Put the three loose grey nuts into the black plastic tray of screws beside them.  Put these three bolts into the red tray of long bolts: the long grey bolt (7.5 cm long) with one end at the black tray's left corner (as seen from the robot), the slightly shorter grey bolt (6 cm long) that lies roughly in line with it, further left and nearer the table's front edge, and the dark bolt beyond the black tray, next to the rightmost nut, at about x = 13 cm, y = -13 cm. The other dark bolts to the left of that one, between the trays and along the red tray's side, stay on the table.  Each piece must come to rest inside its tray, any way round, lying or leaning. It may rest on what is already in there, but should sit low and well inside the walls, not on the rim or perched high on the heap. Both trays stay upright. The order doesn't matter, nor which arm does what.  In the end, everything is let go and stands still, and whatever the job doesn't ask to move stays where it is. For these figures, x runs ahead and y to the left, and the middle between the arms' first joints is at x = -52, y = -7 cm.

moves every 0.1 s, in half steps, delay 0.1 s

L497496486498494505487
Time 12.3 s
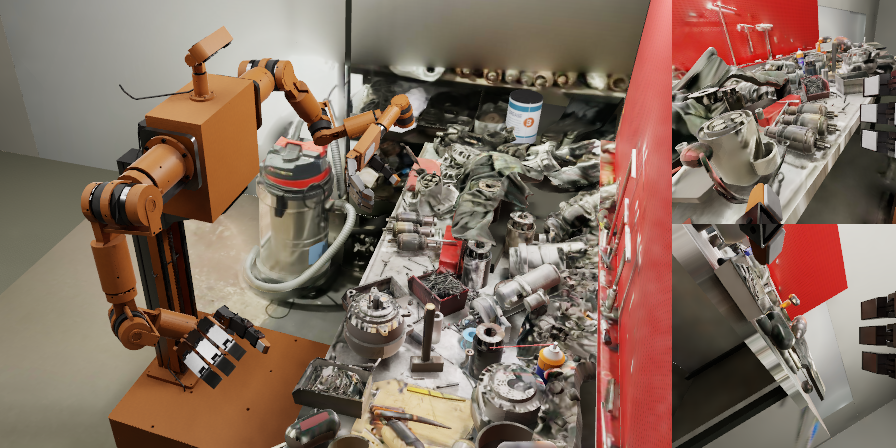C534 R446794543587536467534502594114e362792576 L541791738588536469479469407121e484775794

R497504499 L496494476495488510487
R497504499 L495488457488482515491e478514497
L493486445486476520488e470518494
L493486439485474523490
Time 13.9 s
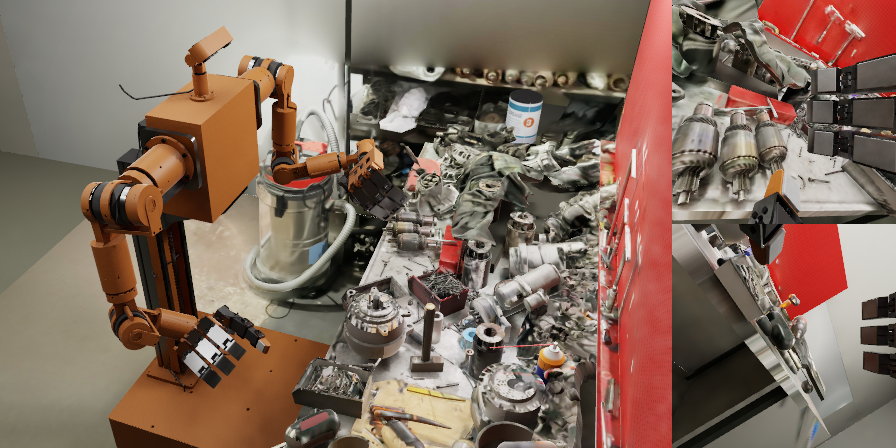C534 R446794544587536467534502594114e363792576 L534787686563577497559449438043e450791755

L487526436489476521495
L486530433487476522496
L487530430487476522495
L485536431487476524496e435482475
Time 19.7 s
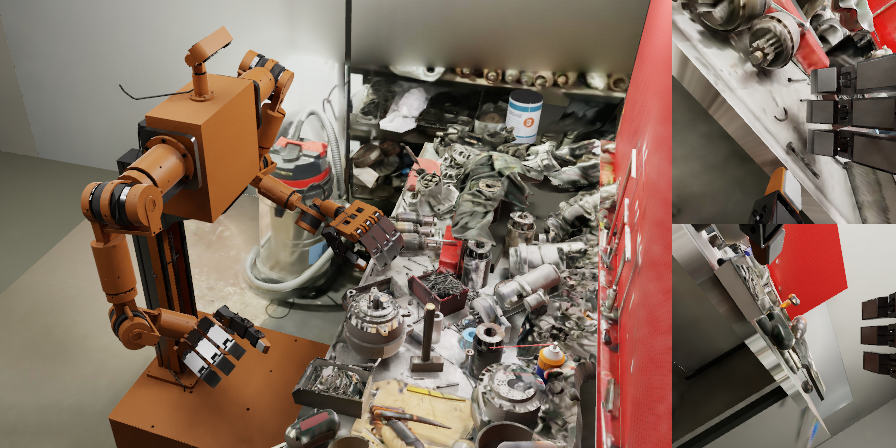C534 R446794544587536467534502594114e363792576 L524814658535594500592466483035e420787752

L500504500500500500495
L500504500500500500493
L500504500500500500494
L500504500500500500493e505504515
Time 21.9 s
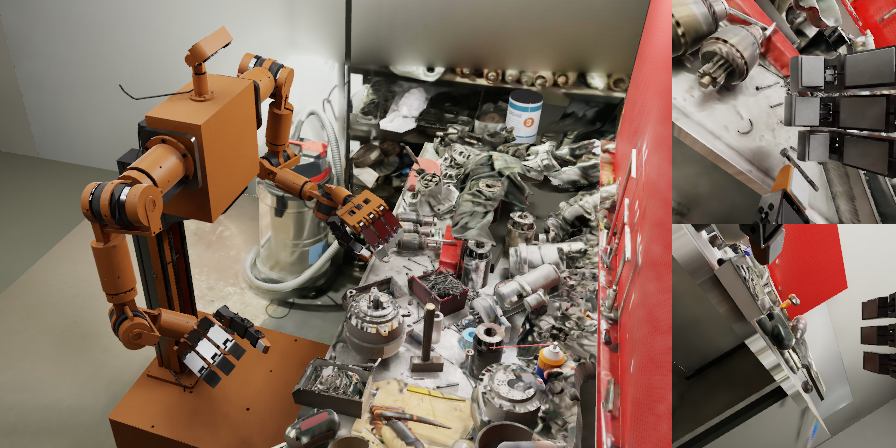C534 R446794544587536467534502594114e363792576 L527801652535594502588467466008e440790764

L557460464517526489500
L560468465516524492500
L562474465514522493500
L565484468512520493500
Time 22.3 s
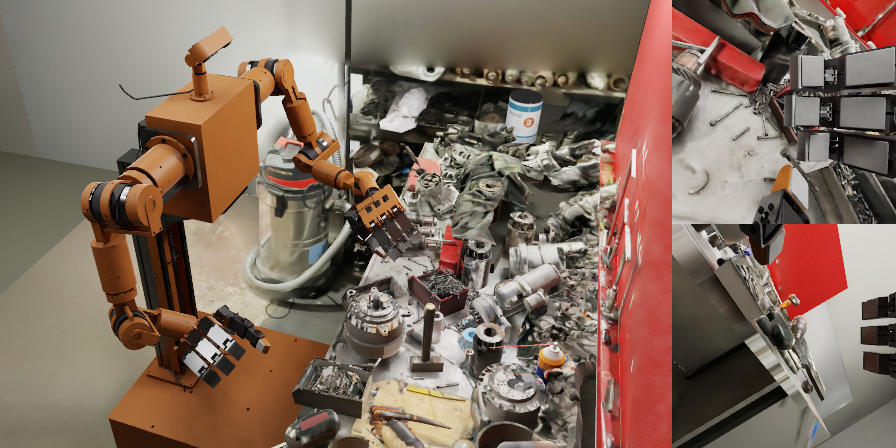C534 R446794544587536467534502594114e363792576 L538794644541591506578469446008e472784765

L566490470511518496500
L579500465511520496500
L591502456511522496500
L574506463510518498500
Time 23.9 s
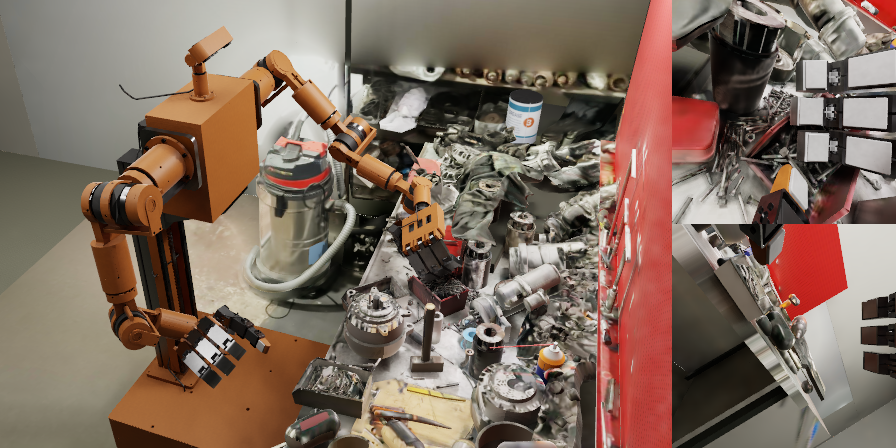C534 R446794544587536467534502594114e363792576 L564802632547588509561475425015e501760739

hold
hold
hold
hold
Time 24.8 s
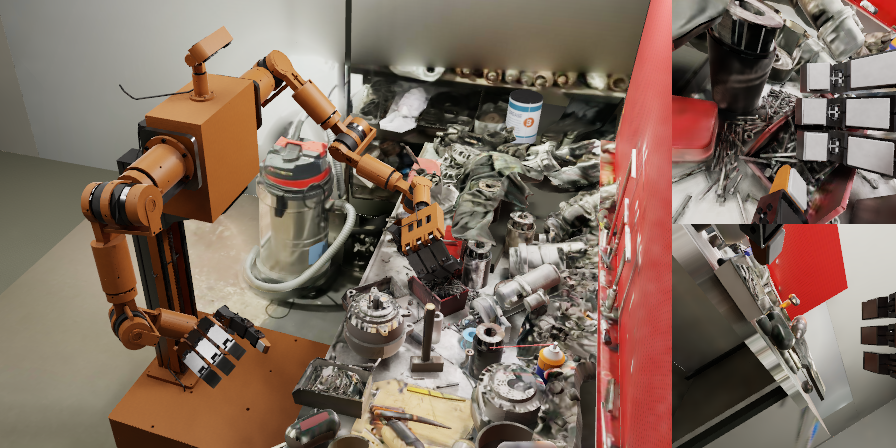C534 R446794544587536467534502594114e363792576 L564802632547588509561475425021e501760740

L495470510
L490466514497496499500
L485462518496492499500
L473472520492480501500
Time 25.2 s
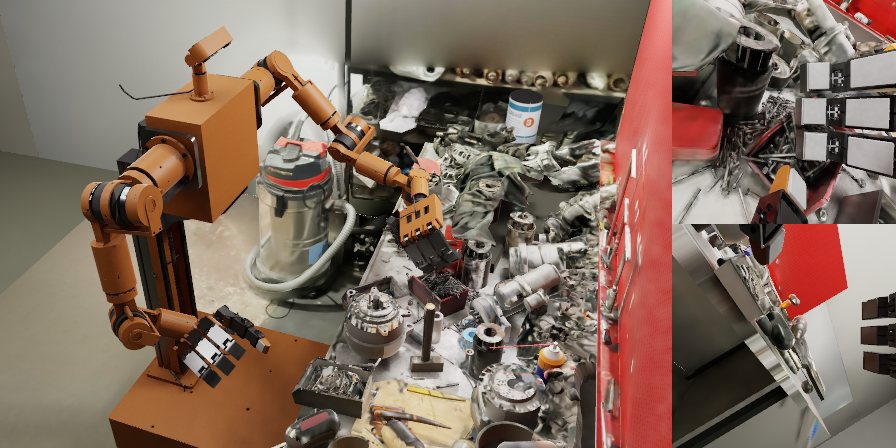C534 R446794544587536467534502594114e363792576 L562795634546588508563474427021e499764745

L467486521487470500500
L463496520485468501500
L463500520485468501500
L459506517486468503500
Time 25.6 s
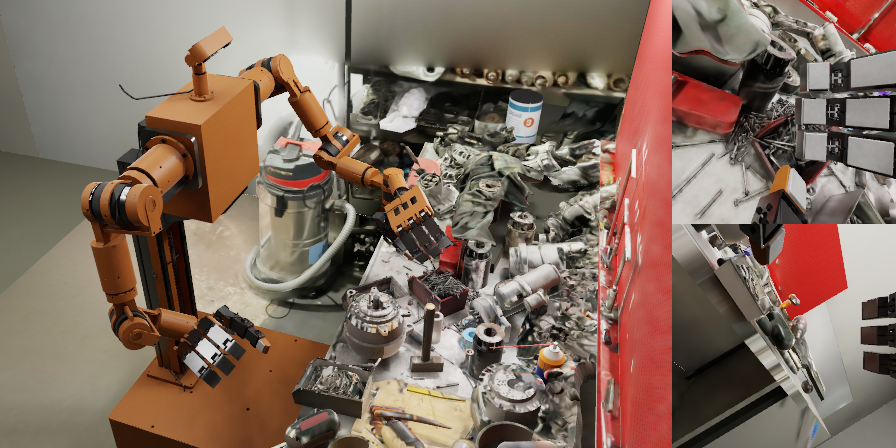C534 R446794544587536467534502594114e363792576 L555791638544589509577468445021e485777755

L456512514484468504500
L448524510484468504500e357546471
L441534507483468506500
L433546503484468508500
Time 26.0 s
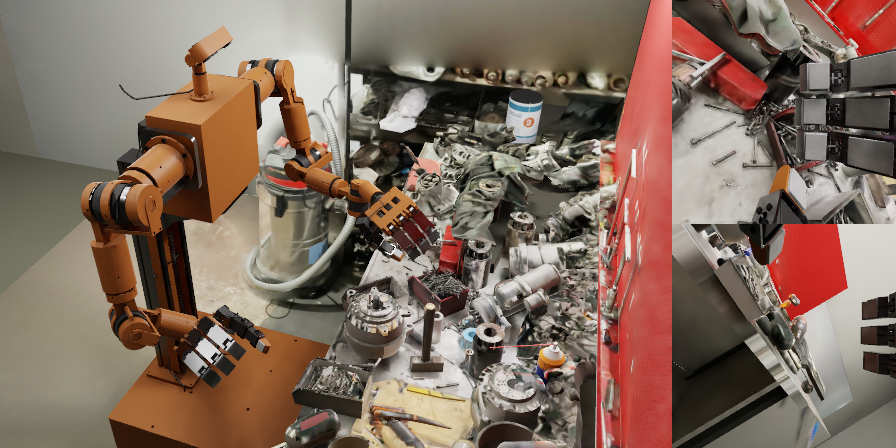C534 R446794544587536467534502594114e363792576 L547794641542590510588463469021e459787752

L429550498482470509500
L435552496484474508500
L443546495486478507500
L463530497489486506500e449478478
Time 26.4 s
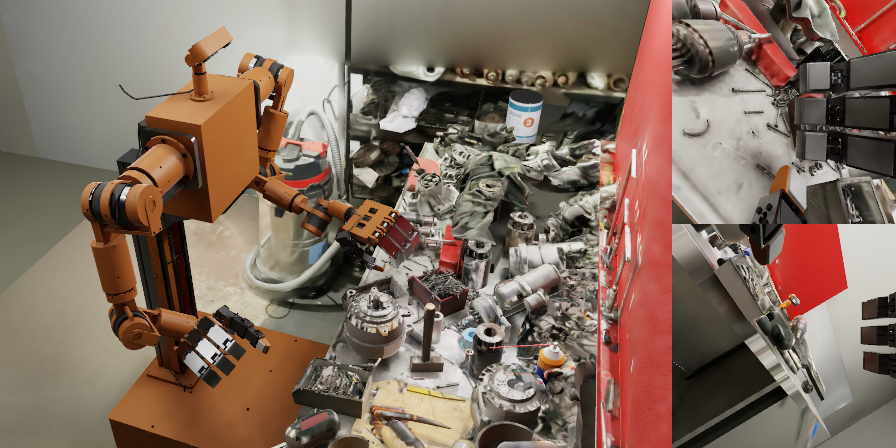C534 R446794544587536467534502594114e363792576 L534803641538592508592463493021e426784736

L477518496493494505500e483496506
L491510499
L498500501
hold
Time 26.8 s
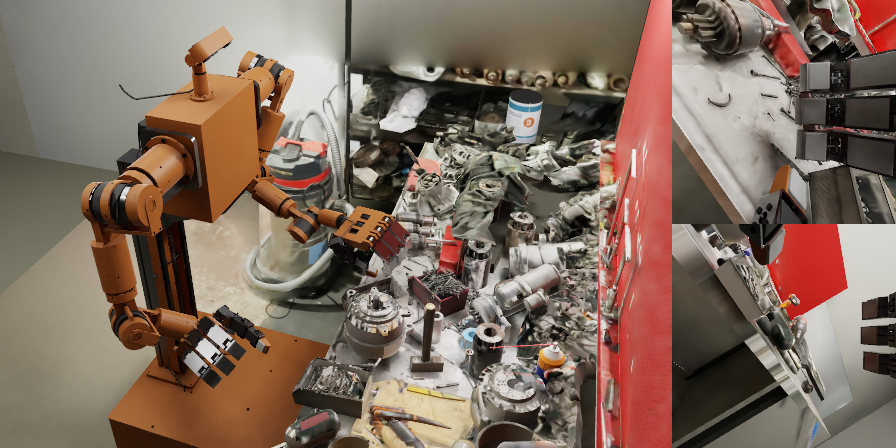C534 R446794544587536467534502594114e363792576 L530807641535593507594465499021e420781733

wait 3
L514504493
L529506487
L539506486500504500500e555518512
L543506484e566522518
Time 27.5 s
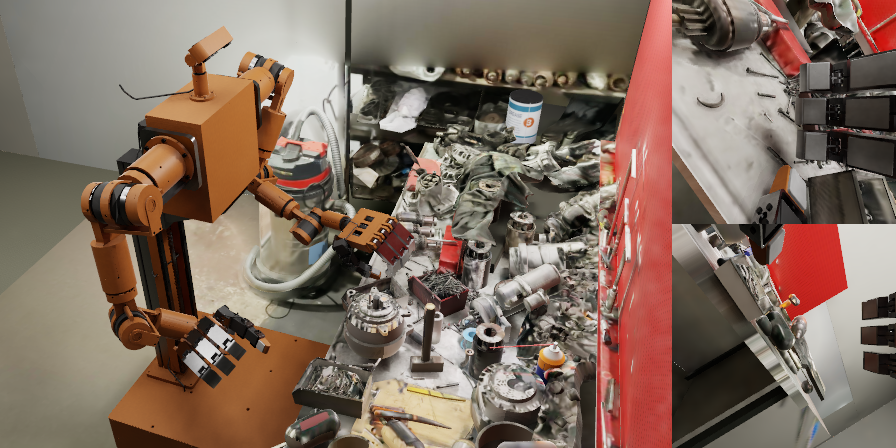C534 R446794544587536467534502594114e363792576 L534807639535594506594465498021e424782733

L537510491500504500500
L525512493
L511514496
L502516499
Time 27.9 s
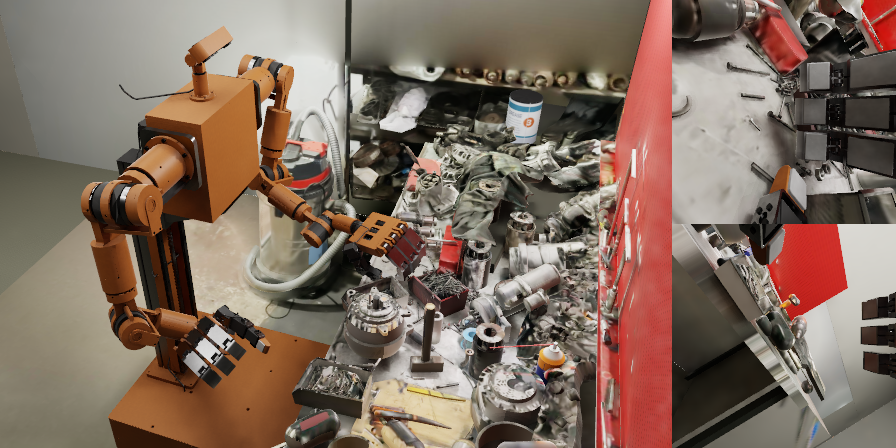C534 R446794544587536467534502594114e363792576 L540810637535594505594466496021e434784735

L490510508500508500500
L480502516500516500500e527526569
L477504523502518499500e533526584
L473502525500520500500
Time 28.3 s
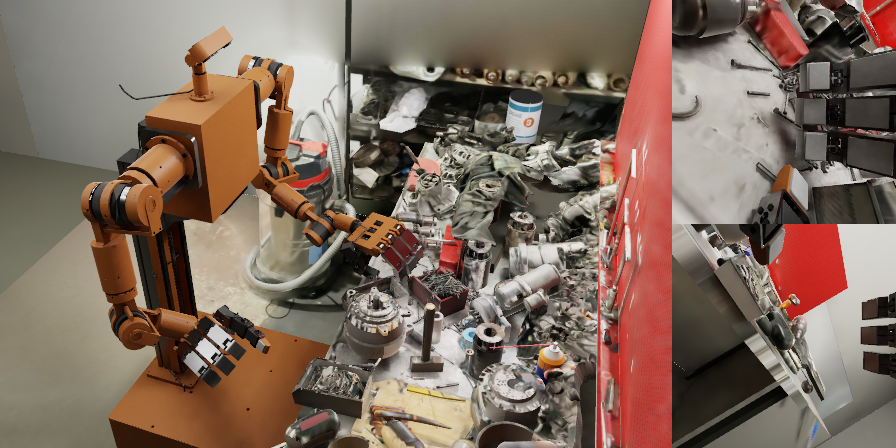C534 R446794544587536467534502594114e363792576 L537811639535594502593465489021e437787743

L473502525501520497500
L473502525501520497500
L473502520500518500500
L479502518502516499500
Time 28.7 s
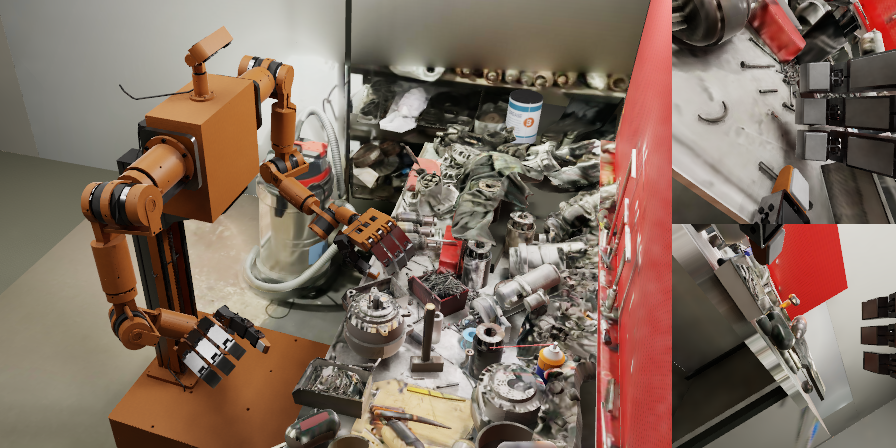C534 R446794544587536467534502594114e363792576 L531811643535594496590465475021e443790757

L491486510502508499500
L501472504
L484486510500490500512
L464500517500482500512
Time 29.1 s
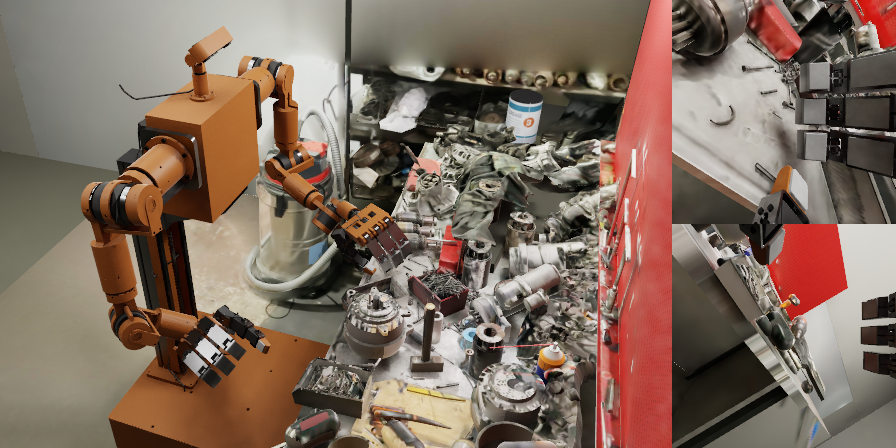C534 R446794544587536467534502594114e363792576 L529809646535593496589465471027e444790762

L459508517499482503508
L465508515500484500509
L479502508500492500500
L492502501
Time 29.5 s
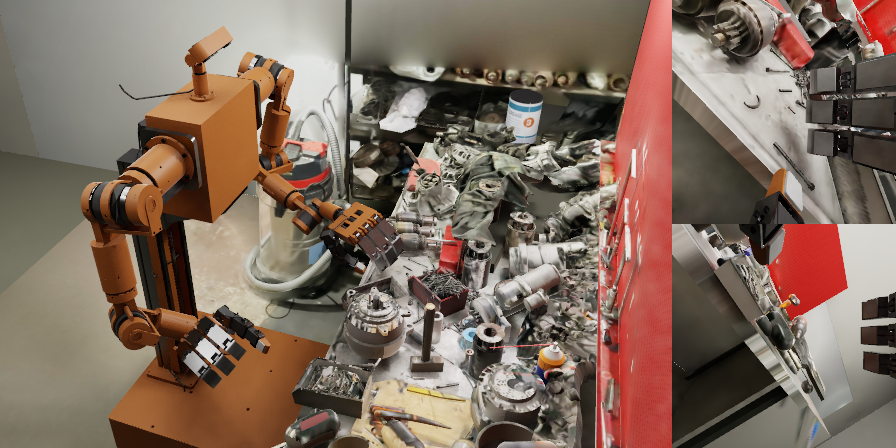C534 R446794544587536467534502594114e363792576 L522810649535594500592465482040e429789759

Le493498492
hold
hold
hold
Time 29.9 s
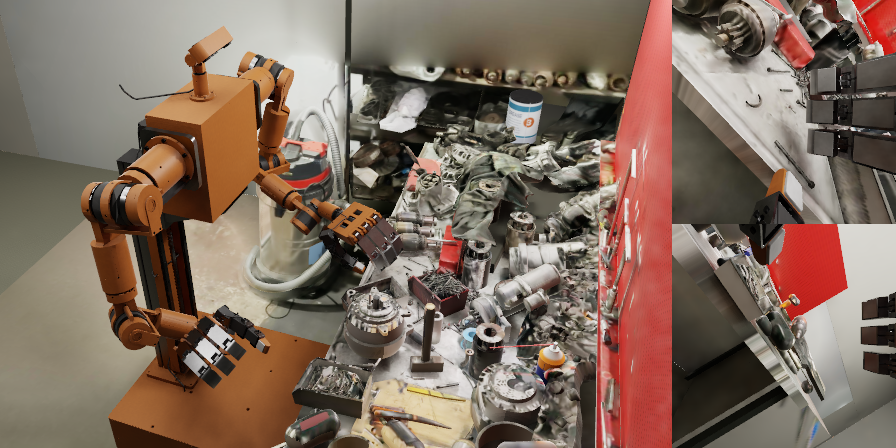C534 R446794544587536467534502594114e363792576 L522810649536593500592465482040e427789758

hold
hold
L500508500
L500516500
L498518501
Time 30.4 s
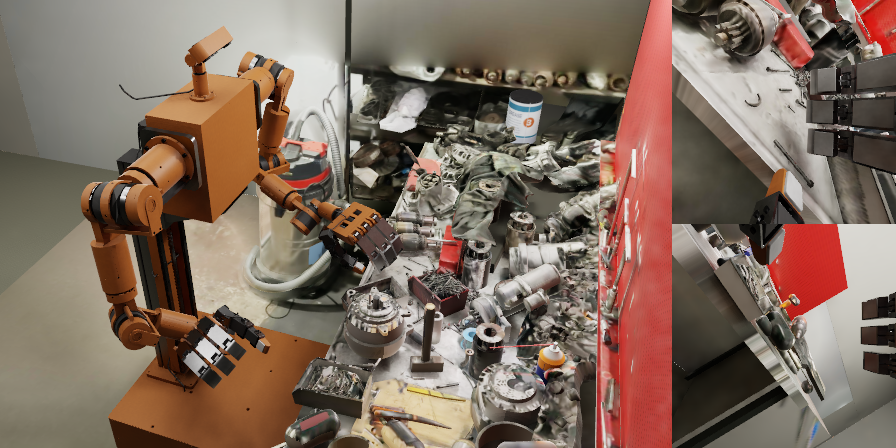C534 R446794544587536467534502594114e363792576 L522810649536593500592465482040e427789758

L498518501
L500512500
L500506500
L500502500500500500493
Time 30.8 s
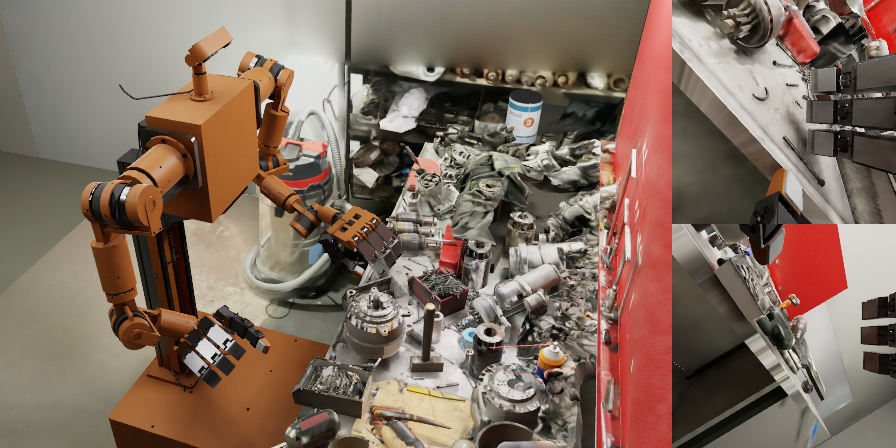C534 R446794544587536467534502594114e363792576 L522814649536593500592465482040e426789757

L500500500500500500493
hold
hold
hold
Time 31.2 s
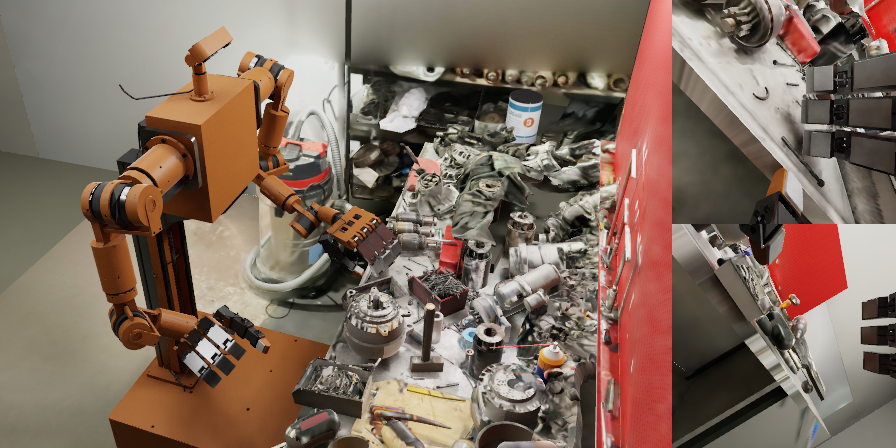C534 R446794544587536467534502594114e363792576 L522814649536593500592465482033e426789757

hold
L500502500500498500495
L500502500500500500495
L500502500500500500495
L500502500500500500494
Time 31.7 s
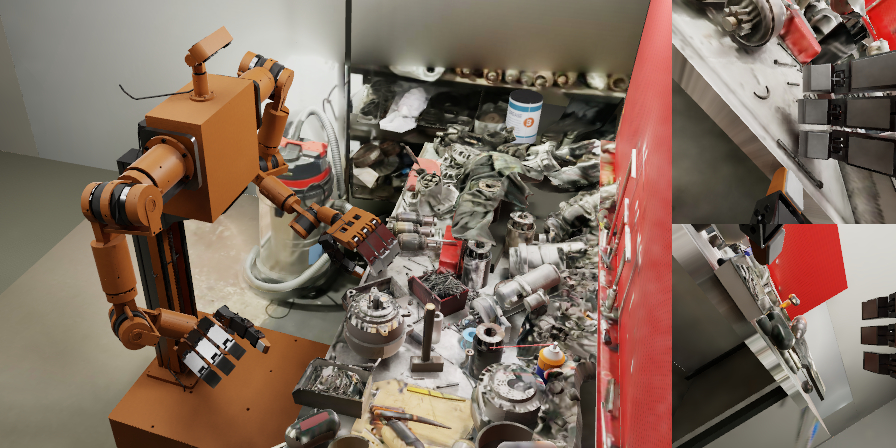C534 R446794544587536467534502594114e363792576 L521814649535594500592465483023e426788757

L500504500500500500496
L500506500500500500494
L500504500500500500496
L500504500
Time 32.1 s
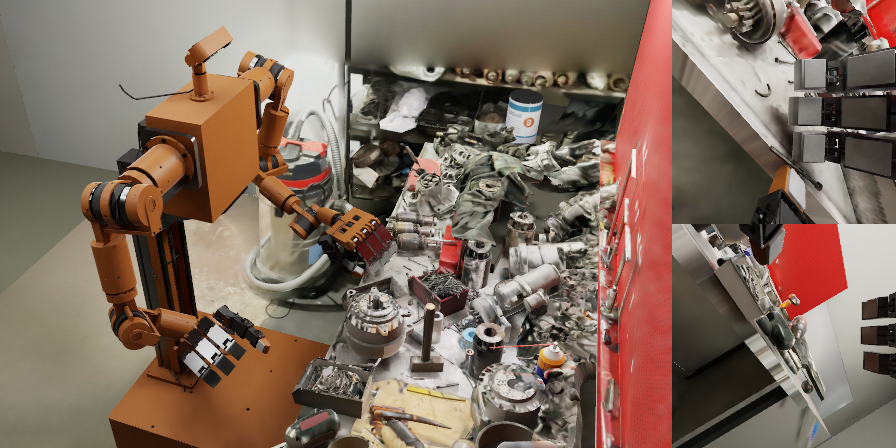C534 R446794544587536467534502594114e363792576 L521815649535593500592465482010e426788757

L501504502
hold
L500486500
L500468500
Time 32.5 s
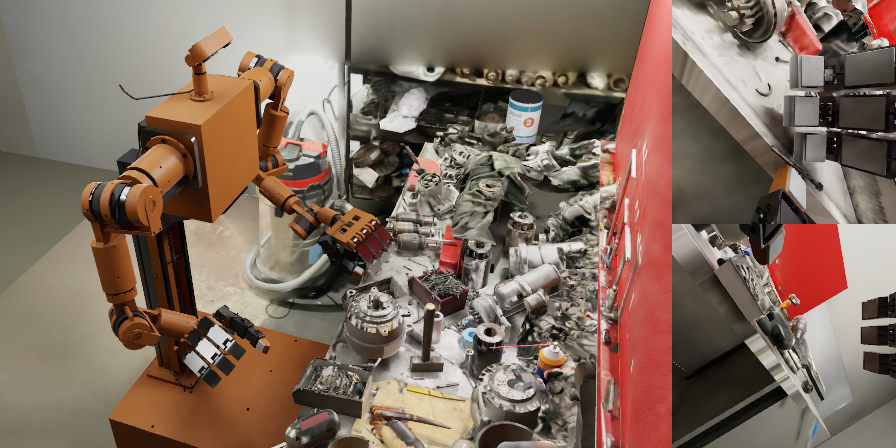C534 R446794544587536467534502594114e363792576 L521815649535594500592466482007e426788757

L501464502
L500464500
L500482500
hold
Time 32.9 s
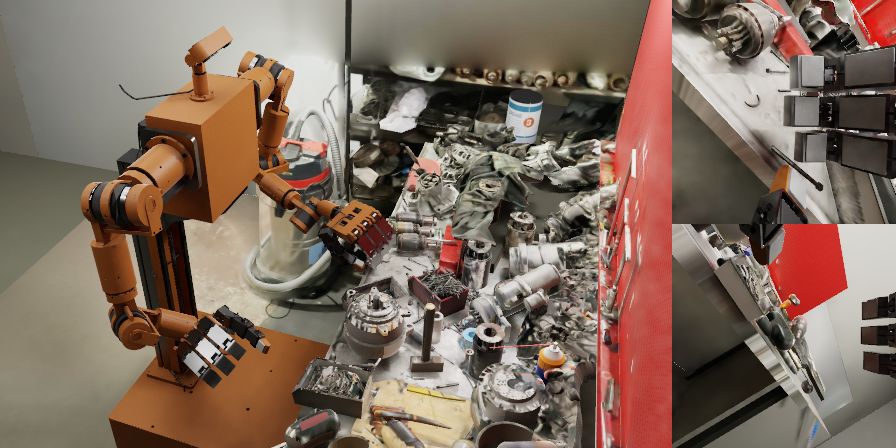C534 R446794544587536467534502594114e363792576 L521808649535594500592465483007e426789759

hold
hold
L508486493504508501500
L519474487510516498500
L536460483514524493500
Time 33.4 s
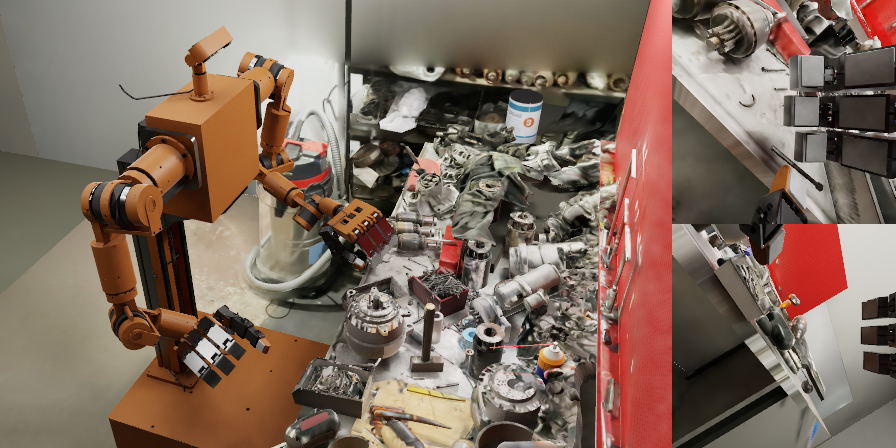C534 R446794544587536467534502594114e363792576 L522806648534594501592467478007e434789762

L546452479519528493500
L558454479520528491500
L562460477517528489500
L565470479516524492500
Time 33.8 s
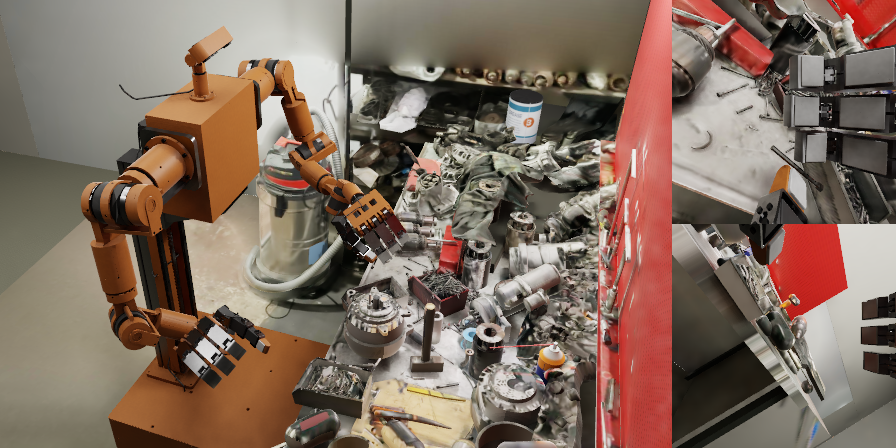C534 R446794544587536467534502594114e363792576 L530797643538592504583468455007e469785772

L566474478514522493500
L568482477511520494500
L570490477509518497500
L581500472511518496500
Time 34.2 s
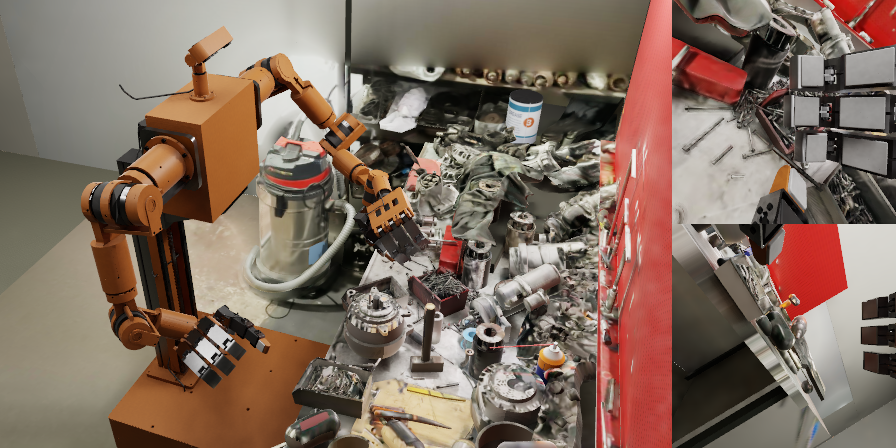C534 R446794544587536467534502594114e363792576 L545794639543590508573470439007e494771768

L594500466511520496500
L581506471509518497500
L561510476508516497500
L531520485504508499500
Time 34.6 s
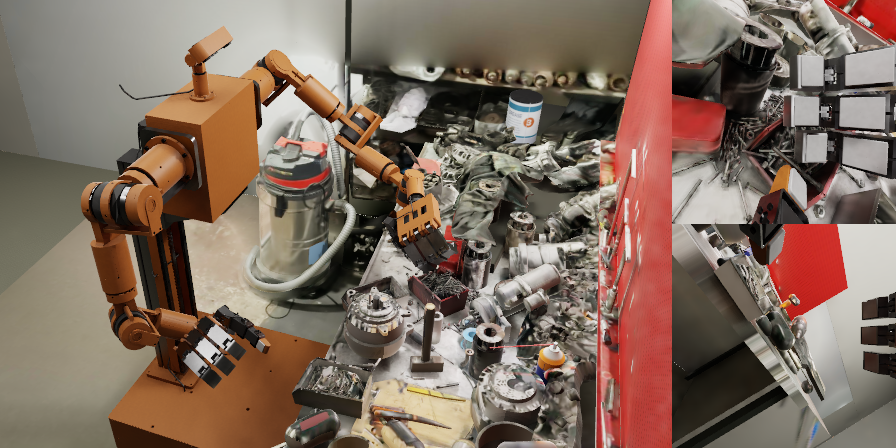C534 R446794544587536467534502594114e363792576 L563797633546588509564474428007e506758753

L506530494
L499528496
L497524499
L498512501
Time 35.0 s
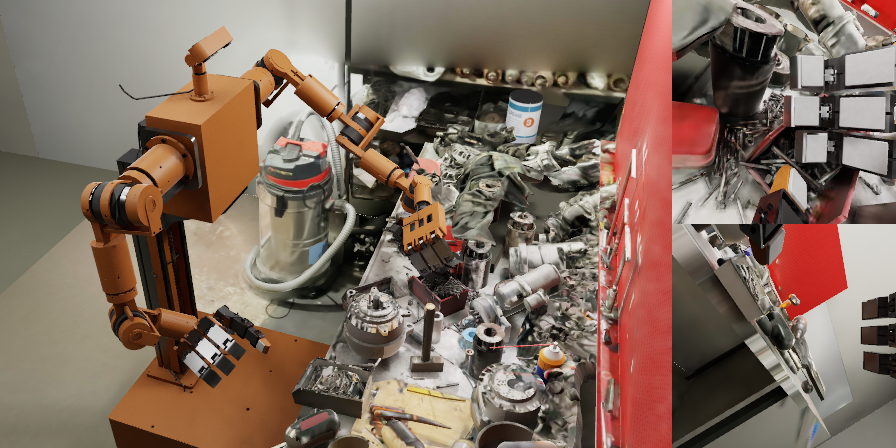C534 R446794544587536467534502594114e363792576 L566801632547588509562474426007e506754745

hold
hold
hold
hold
R513488502502496506500 L500500500500502500510
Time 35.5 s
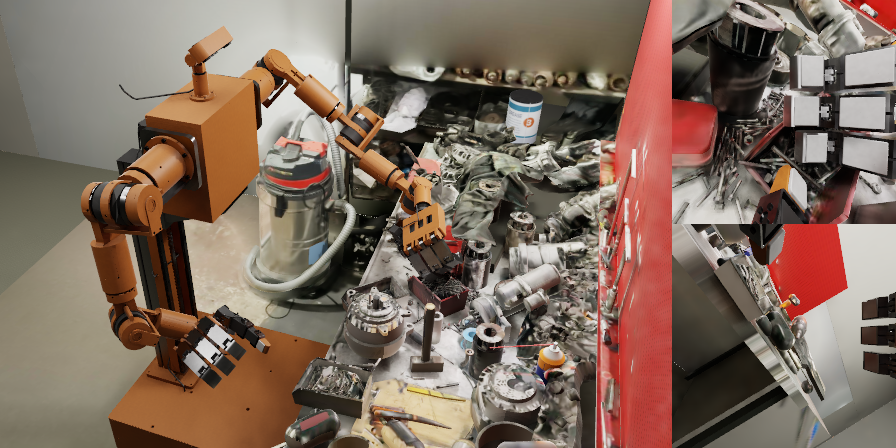C534 R446794544587536467534502594114e362792575 L565802631548588508562474426007e506754744

R529478502504492511500 L500500500500502500510
R553460506505486519500 L499498498
R574444509508480527500 L500494500
R580438515508476529500 L500490500500500500506
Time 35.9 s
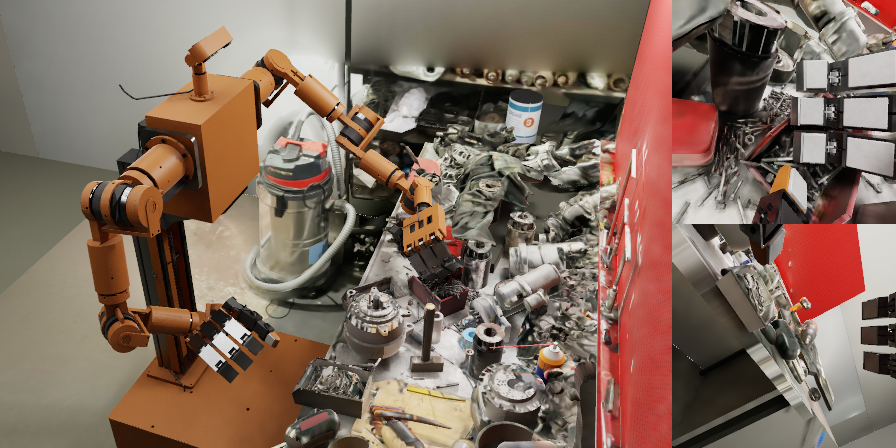C534 R455788544584548475527502596114e357791571 L565802631547588508561474425016e506754744

R581442517509478531500 L500490500500500500507
R579446524508478529500 L499484504
R579450529510478526500 L496476508
R574456535510478526500 L489464517
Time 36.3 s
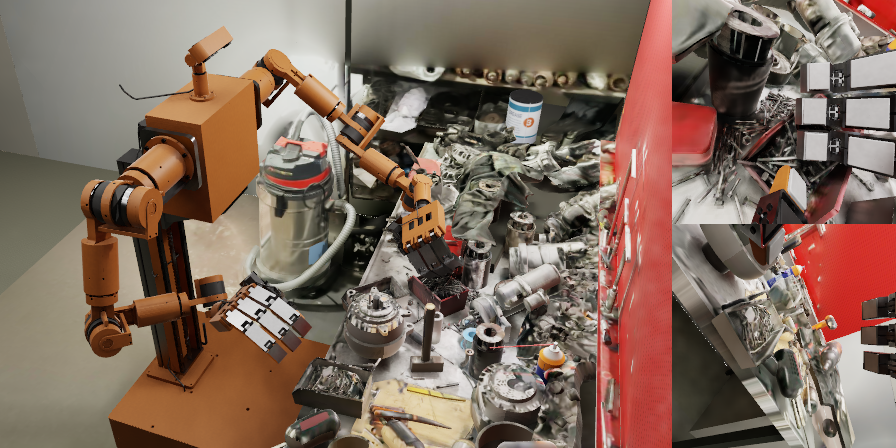C534 R473776549574567492511500599114e351789565 L564799631547588508561474425022e507755747

R572458540510478526500 L482456526
R570462547511480524500 L467454548
R568468552511480524500 L451452565
R564470558512480521500 L448458572
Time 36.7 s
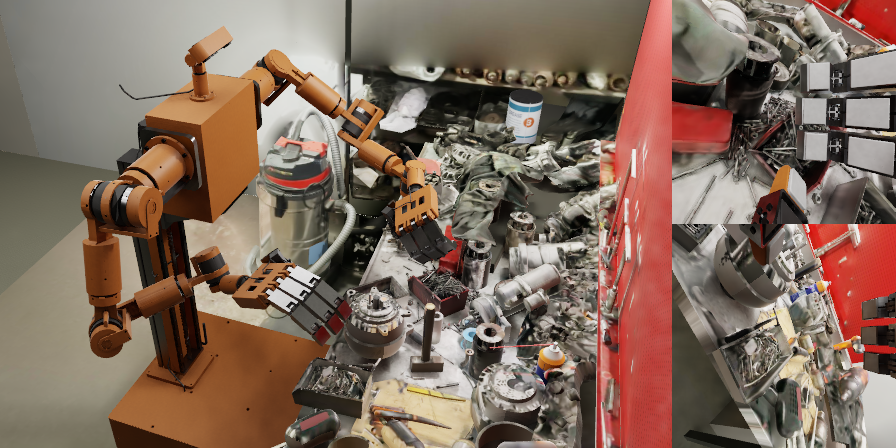C534 R488768557558581506497494600114e356790568 L558789639547588508562474425022e508756762

R562472565513480519500 L448462572
R560478572512482517500e555508580 L450464574500498500500
R558480577514482516500e561502584 L455466576498498501500
R554484583514482516500 L466472581494494500500e463508590
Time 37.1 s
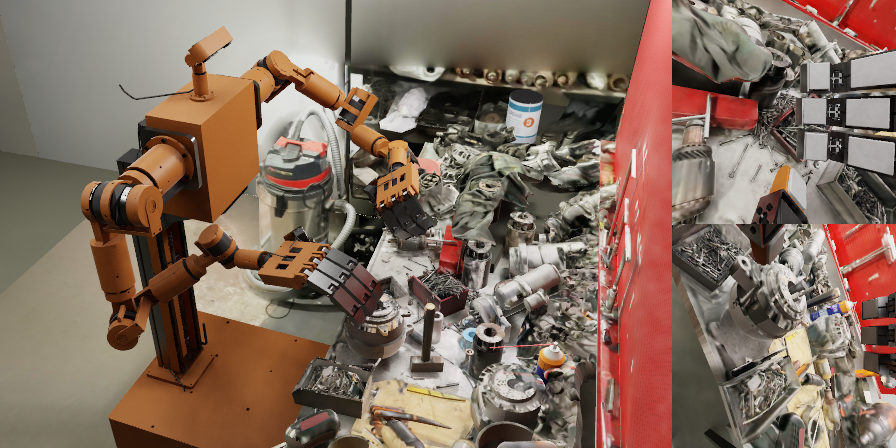C534 R500763571543588519485486598114e367791581 L546781655546588508562474426022e505757784

R554484589514482516500 L471476583490492502500e449516589
R550486590513480519500 L479486589486490503500
R544488586513478519500 L487490592484488504500
R535488579512478517500 L493496596481484507500
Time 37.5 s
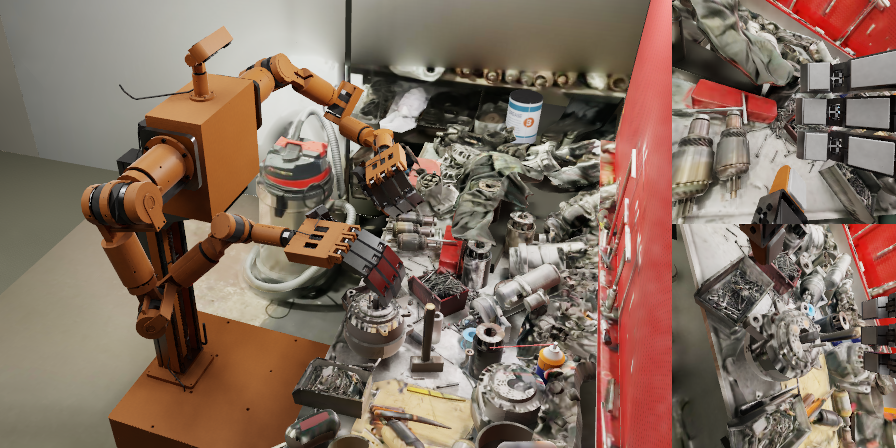C534 R511760589527591531475475594114e383790591 L540775673545589502567468433022e493760802

R529490573511478519500 L498500599477484506500
R521492565509478520495e585484471 L497502597477484506500e388548539
R518490562509476518495e584482461 L498500592477484508500e388552520
R508494552505474519500 L500504577482488504500
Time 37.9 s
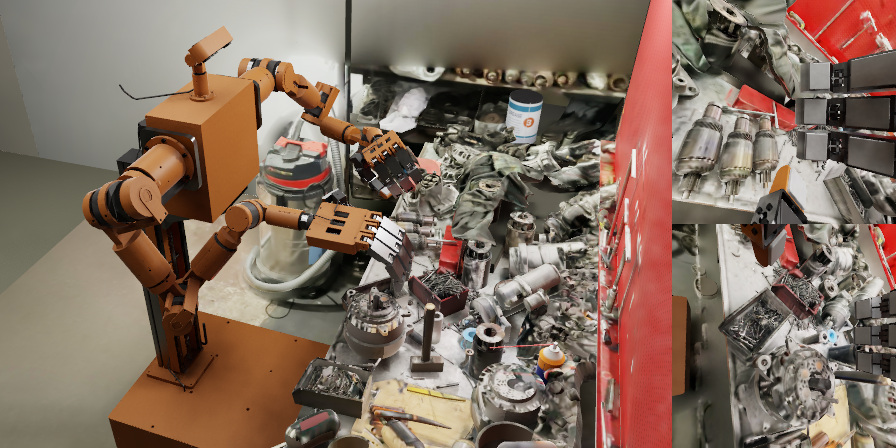C534 R517759604507591541464464586109e399787590 L541773694543590493576460448022e473767815

R501496551506474521500 L501504561486490503500
R494494543506472521495 L502500540491492503500e448530485
R490494538505470519495e563472456 L500500523492496503500e461534474
R488496536503472520500e559470451 L502500512
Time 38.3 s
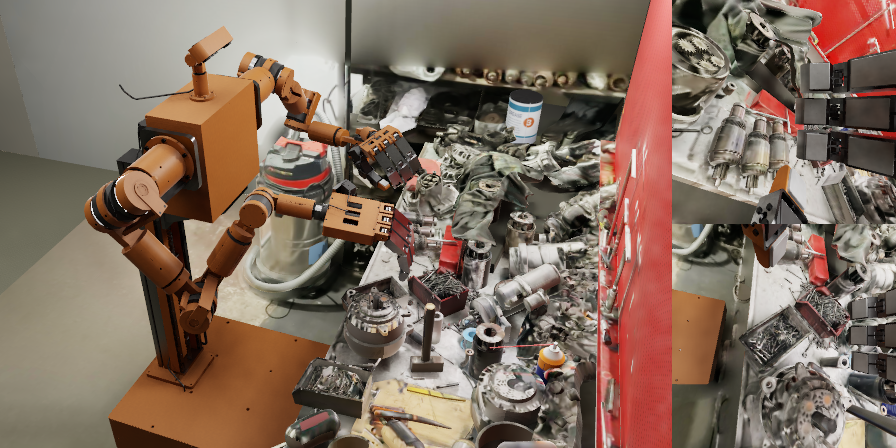C534 R516758614484589542454455576103e413782585 L540773705541590487580458457022e459773815

R488500530501472521500 L501502504
R491504533502472518500 Le490520474
R497506537502472516500 Le488526466
R506508540502472516500e543468478
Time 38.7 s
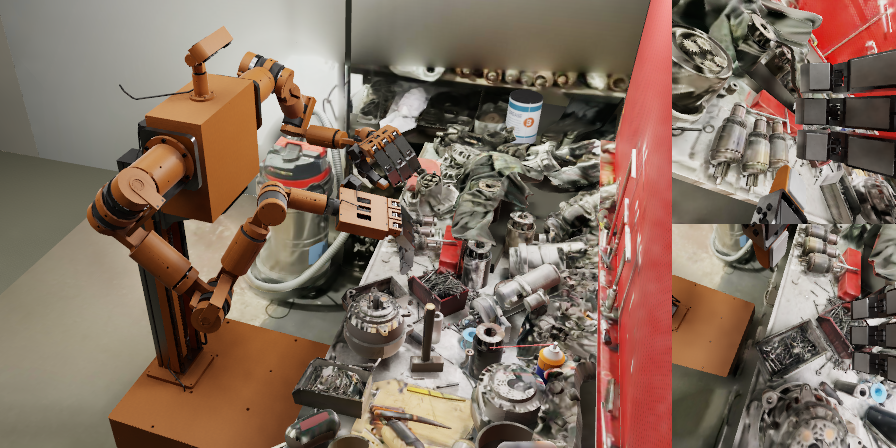C534 R514759621462585537446447566104e423775578 L540773705541590486580457458022e456776811

R513512540502474516500e543464478
R518516543499476515500 Le490522467
R523516547498476513500 Le487528458
R529518551500476511506
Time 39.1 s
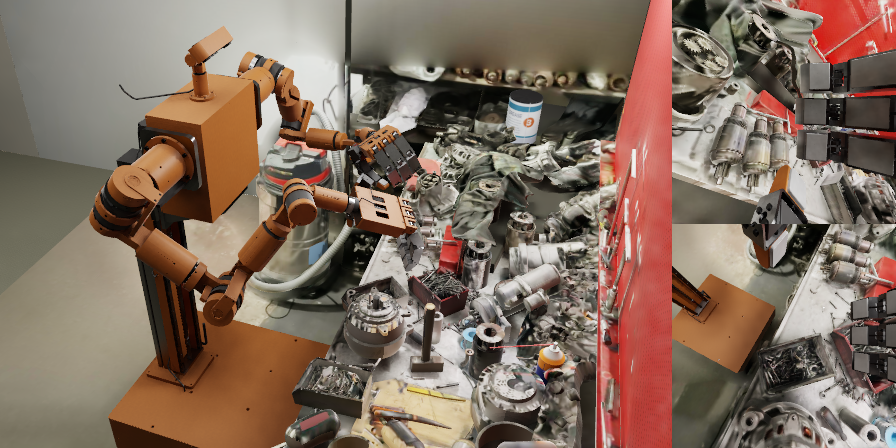C534 R517763629445579528442440555104e432768576 L540773706541590486580457458022e455779808

R536520551502478510506
R535520545501482508505
R531518538500486506506 Le493518469
R522510526499490504500e520474503 Le493518469
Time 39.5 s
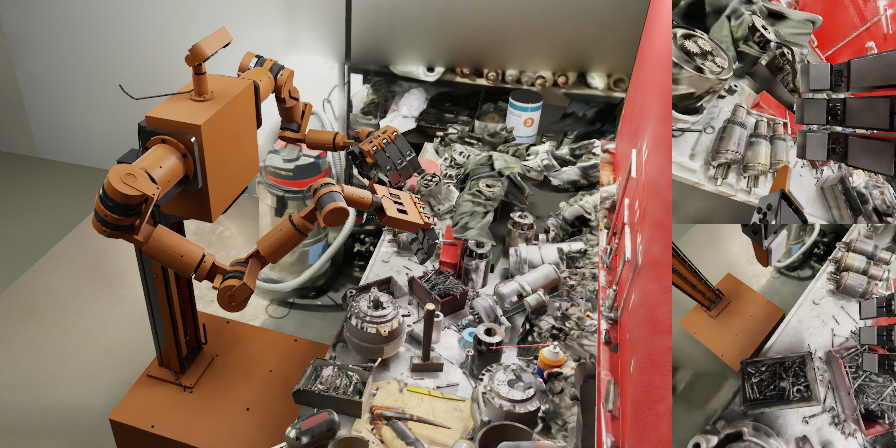C534 R525768639437575519438436546113e438761579 L540773706541590486580457458022e454780806

R514506516499494503500e515482499
R506504506
hold
hold
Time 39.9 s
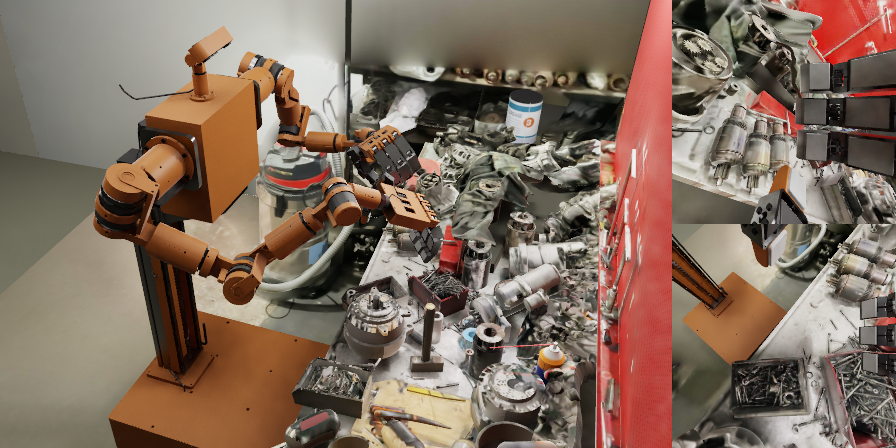C534 R527769642434574516438435544113e441758580 L540773706541590486580457458022e454782803

hold
hold
hold
hold
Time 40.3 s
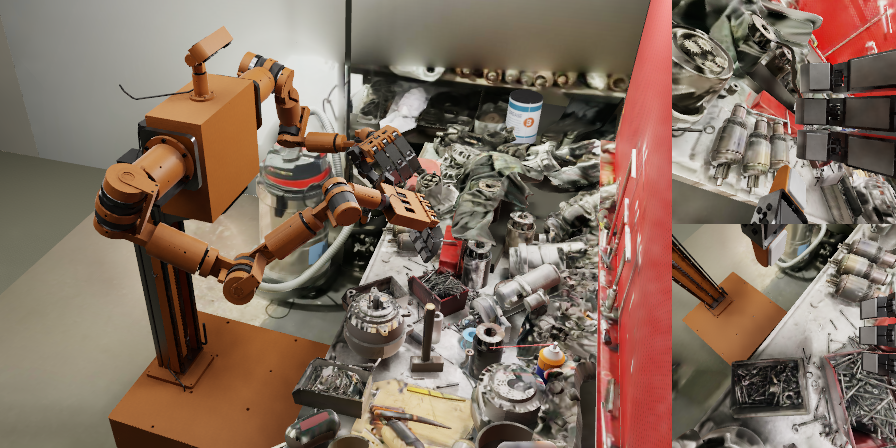C534 R527769642434574516438435544113e440759579 L540774706541590486580457458022e453782803

hold
R487504488506500500500
R475508473511500500500
R456520448515498501500
R440528430522498501500
R445538437520498503500
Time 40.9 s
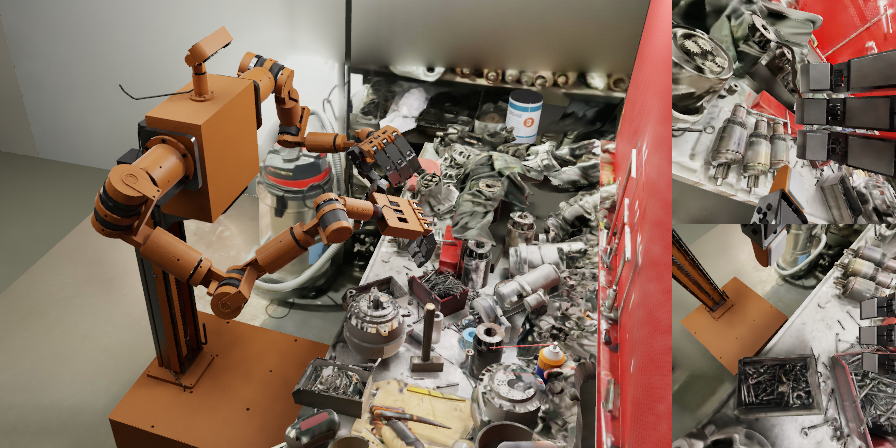C534 R520772634435573522437432537113e434766575 L540774706541590486580457458022e453782803

R456544448516498503500
R472554470511500500500
R486564486
R494556494
